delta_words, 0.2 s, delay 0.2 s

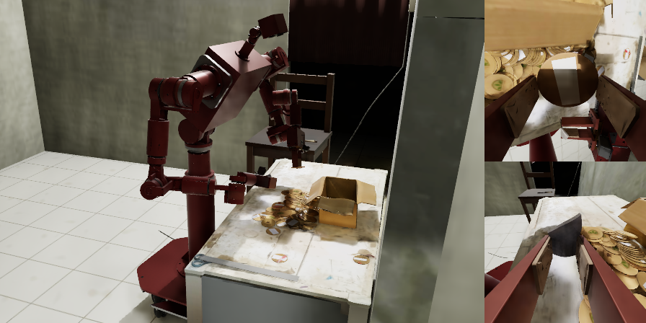R 100 731 1771, 42 37 83, 89 0 -45, 21. L 222 655 1759, 2 90 -44, -34 -41 -85, 55. Base. Head 0 70. Camera 841, 0 34 94, 100 0 0

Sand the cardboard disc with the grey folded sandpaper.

R right 2 down 9 away 7 tipnear 5 tipleft 3 close 21 L right 28 up 1 near 11 tipaway 3 ccw 2 tipright 3 close 2 B500500500
